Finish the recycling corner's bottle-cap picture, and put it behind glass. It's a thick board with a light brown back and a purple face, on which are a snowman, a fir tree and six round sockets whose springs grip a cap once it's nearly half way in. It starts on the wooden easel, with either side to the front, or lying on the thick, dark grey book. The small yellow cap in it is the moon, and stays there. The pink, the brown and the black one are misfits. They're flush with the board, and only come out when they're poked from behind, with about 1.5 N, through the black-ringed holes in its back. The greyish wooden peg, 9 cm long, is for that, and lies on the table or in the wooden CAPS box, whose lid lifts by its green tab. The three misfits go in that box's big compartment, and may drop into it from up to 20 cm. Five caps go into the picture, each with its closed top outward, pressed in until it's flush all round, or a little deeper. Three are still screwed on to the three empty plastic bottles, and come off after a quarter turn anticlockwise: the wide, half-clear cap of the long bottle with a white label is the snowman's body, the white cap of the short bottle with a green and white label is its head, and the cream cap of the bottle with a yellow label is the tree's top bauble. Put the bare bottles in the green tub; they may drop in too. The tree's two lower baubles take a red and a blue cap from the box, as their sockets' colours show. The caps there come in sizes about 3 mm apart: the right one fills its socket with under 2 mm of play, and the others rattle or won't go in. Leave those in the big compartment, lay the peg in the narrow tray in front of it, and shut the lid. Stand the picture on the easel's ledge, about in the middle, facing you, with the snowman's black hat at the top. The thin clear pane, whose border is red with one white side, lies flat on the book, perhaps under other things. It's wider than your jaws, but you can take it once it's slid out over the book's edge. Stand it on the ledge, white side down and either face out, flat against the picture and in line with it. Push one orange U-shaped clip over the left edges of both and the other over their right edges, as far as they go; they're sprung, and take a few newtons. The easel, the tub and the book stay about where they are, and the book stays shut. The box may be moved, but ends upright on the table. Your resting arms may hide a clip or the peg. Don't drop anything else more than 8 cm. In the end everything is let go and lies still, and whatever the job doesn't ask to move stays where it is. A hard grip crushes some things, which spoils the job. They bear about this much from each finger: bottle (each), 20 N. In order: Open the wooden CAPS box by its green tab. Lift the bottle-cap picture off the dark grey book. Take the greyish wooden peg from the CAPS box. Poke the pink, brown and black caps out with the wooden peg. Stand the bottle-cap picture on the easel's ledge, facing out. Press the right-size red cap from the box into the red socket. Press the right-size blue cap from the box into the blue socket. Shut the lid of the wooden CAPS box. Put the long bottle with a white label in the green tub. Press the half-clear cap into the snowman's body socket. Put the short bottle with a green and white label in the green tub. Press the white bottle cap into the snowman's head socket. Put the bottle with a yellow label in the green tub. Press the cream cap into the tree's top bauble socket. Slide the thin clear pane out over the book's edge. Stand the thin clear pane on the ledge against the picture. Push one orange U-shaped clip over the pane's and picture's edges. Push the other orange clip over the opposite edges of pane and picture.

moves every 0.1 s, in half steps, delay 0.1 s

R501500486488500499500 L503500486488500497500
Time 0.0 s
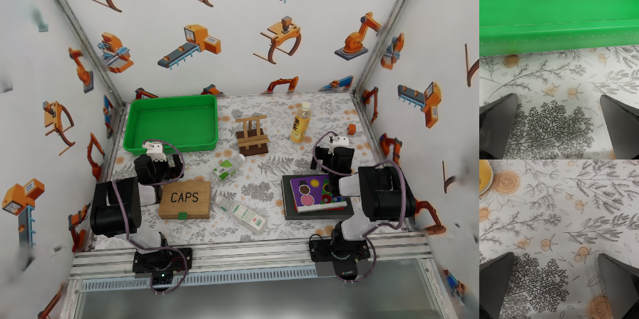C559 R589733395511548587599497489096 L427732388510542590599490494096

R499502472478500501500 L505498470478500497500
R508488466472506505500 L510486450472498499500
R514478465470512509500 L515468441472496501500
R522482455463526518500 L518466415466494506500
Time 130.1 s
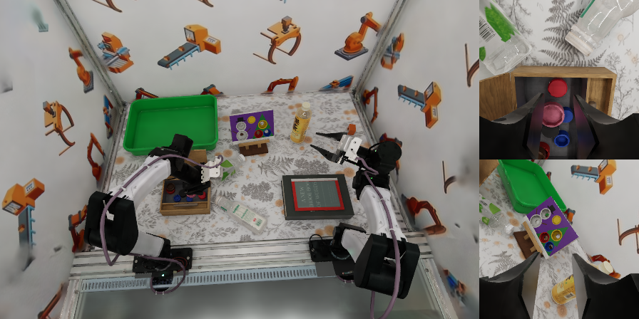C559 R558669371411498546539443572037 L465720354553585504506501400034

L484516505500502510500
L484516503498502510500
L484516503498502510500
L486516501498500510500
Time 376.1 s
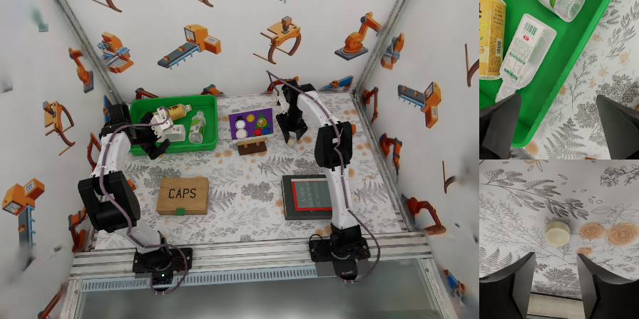C559 R553730417497600507595501532048 L423703397543570557553531421087

R495462512514498503500
R498462510514498503500
R498460510514498503500
R498462510512498503500
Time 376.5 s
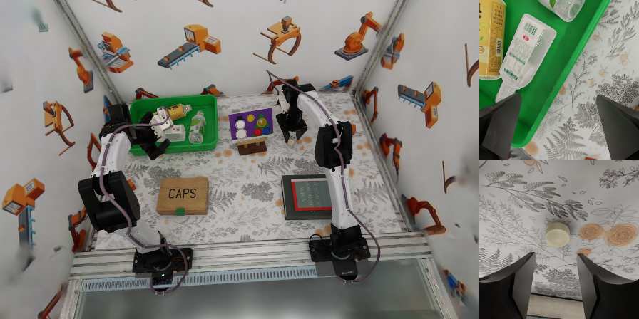C559 R553730418496600508595501532048 L423703397543570557553531421087

R498470508510498502500
R498486506
hold
R500506498
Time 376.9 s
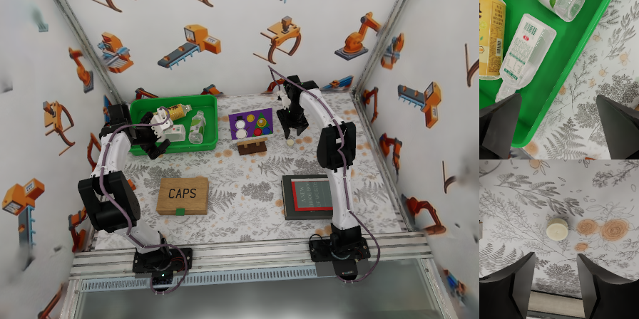C559 R553725419495599514595500532048 L423703397543570557553531421087

R500508498
R500508498
R500506498
R500506498
R500506498
R500504498
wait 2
R498516504500500500500
R498526508502502502500
R498538506
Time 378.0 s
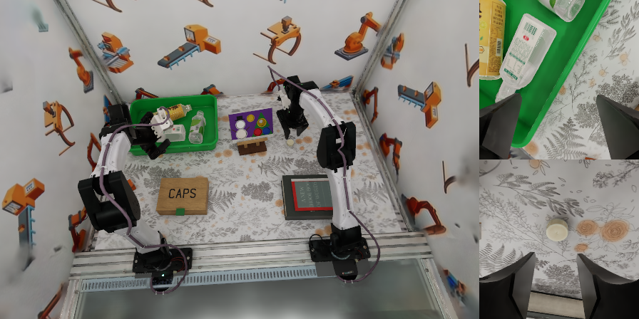C559 R553726419495599514595500532048 L423703397543570557553531421087

R500540506
R500534508
R499524512
R499514512
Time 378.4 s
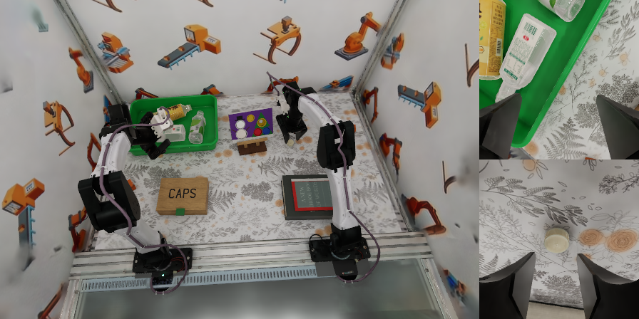C559 R553732418495599512595500533048 L423703397543570557553531421087

R500510510
R502512508
R502514504
R502514504
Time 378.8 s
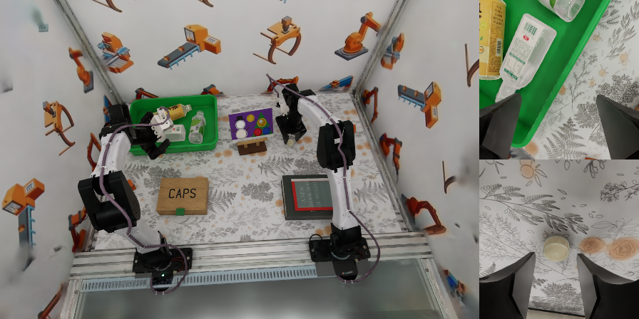C559 R553735419495599514595500533048 L423703397543570557553531421087

R502514504
R502514502
R502510502
R502502504
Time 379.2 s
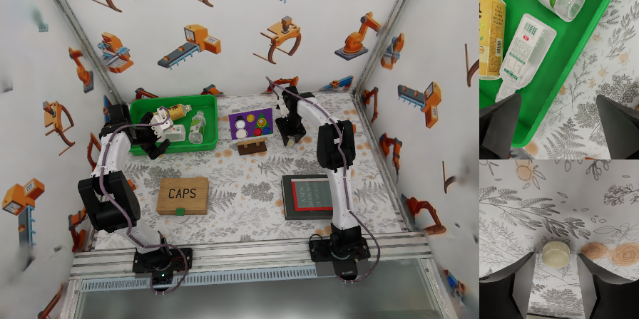C559 R553738418495599513595500533048 L423703397543570557553531421087

R502496508
R502496508
R502494508
R502496508
R502496508
R500496506
R500496506
R500496502
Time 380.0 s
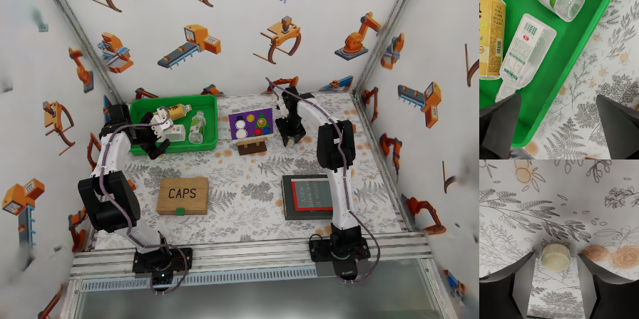C559 R553738419495599514595500533048 L423703397543570557553531421087

R500496498
R500496496
R500496496
R500496496
R500496496
R500496496
R500496498
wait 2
R500496500498500500495
R500496500498500500495
R500496500498500500490
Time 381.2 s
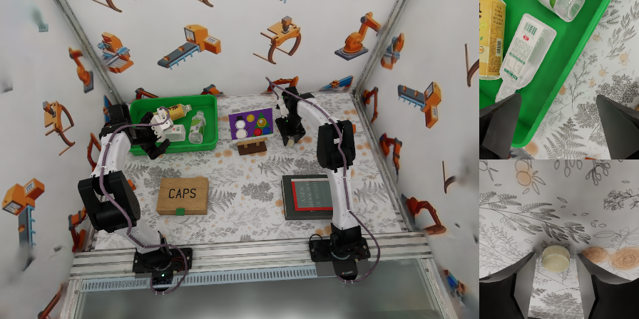C559 R553738419495599515595500532045 L423703397543570557553531421087

R500500500500500500490
R500502500498500500490
R500504498498500500490
R500502500498500500490
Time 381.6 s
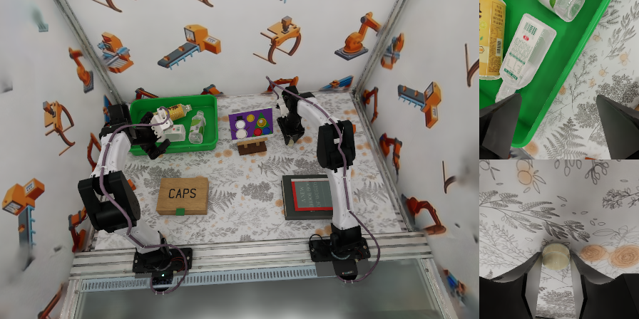C559 R553737419495599515595500532031 L423703397543570557553531421087

R498506500500500500490
R498506500500500500495
R500506500500500500495
R502506500500500500495
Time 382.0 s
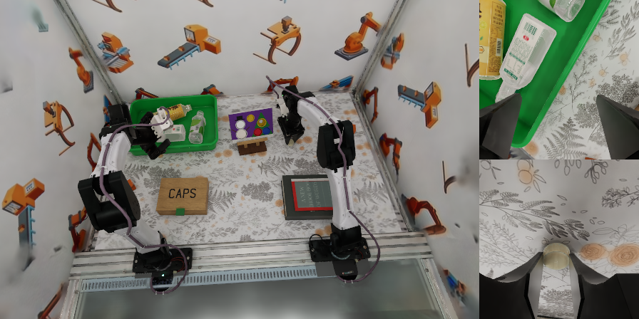C559 R553737419495599515595500532029 L423703397543570557553531421087

R500506500500500500505
R500506500
R500506498
R500506498
R500506496
R500506498
R500504500
hold
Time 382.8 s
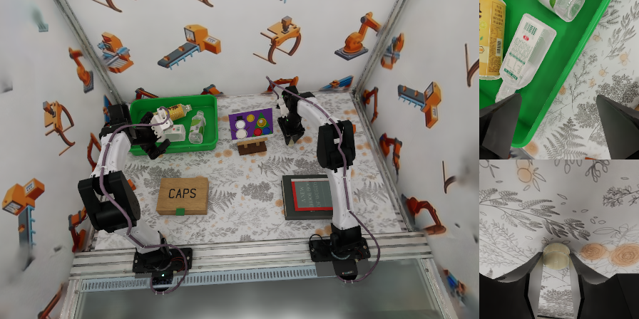C559 R553737419495599514595500532029 L423703397543570557553531421087

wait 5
R500502500500500500514
R500504500500500500506
hold
hold
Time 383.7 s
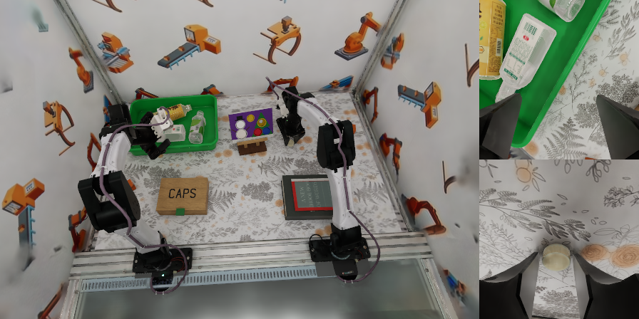C559 R553738419495599514595500532037 L423703397543570557553531421087

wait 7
R500496500
R500492498
R500488500
R500484502
R500488504
R500490502
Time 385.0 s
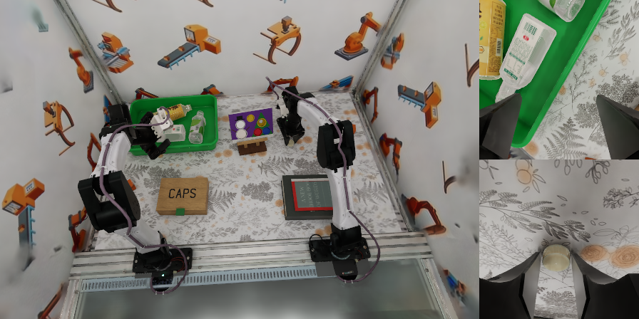C559 R553737419495599515595500532036 L423703397543570557553531421087

R500496498
R500496496
R500496496
R502496498
R502496498
R500496498
R500496496
R500496498
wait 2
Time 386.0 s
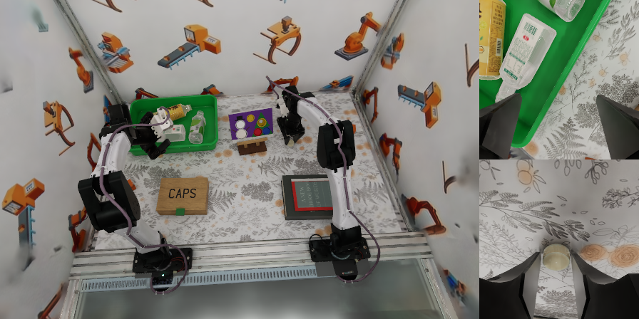C559 R553737419495599515595500532036 L423703397543570557553531421087

hold
hold
hold
R500500500500500500495
R500500500500500500495
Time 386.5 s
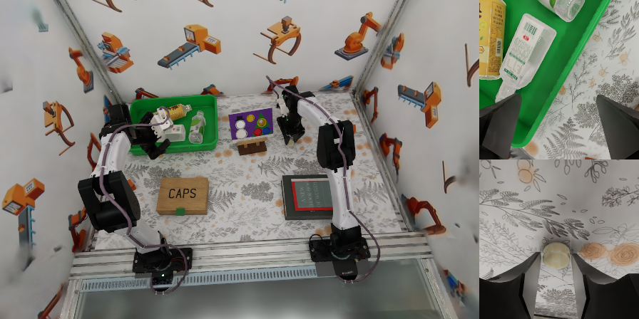C559 R553736419495599515595500532034 L423703397543570557553531421087

R500500500500500500490
R500500500500500500490
R500500500500500500490
R500500500500500500495
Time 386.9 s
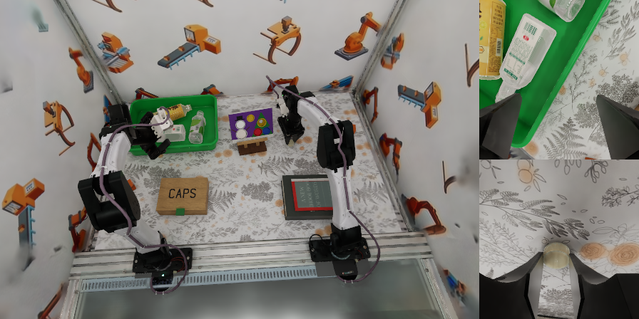C559 R553736419495599515595500532029 L423703397543570557553531421087

R500500500500500500495
R500500500500500500495
R500500500500500500505
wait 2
R500482500
R500462500
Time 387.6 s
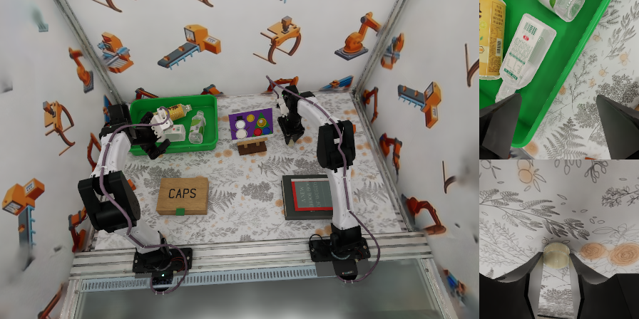C559 R553736419495599515595500532029 L423703397543570557553531421087

R497450512510502502500
R497448520518502505500
R494450544540504510500
R489438572563504515500
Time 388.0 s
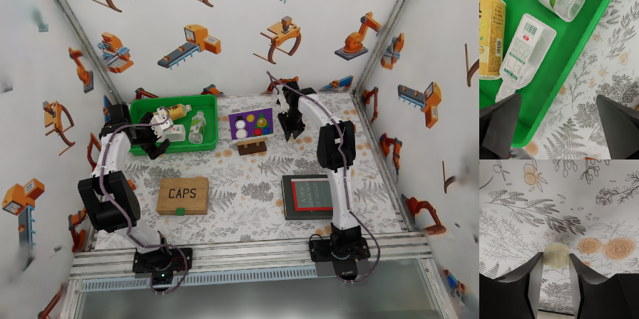C559 R552732421494598518595500532029 L423703397543570557553531421087

R479428571575506517500
R473420571583506520500
R463406556587510520500
R454394546591512522500
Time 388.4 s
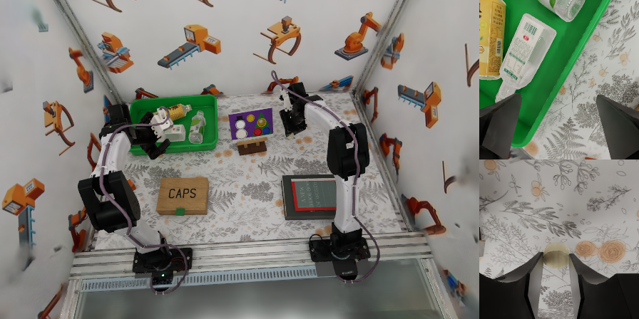C559 R552726423488590542595499530029 L423703397543570557553531421087

R439372529599516525500
R431354517607518529500
R428352509605520531500
R426354509603520531500
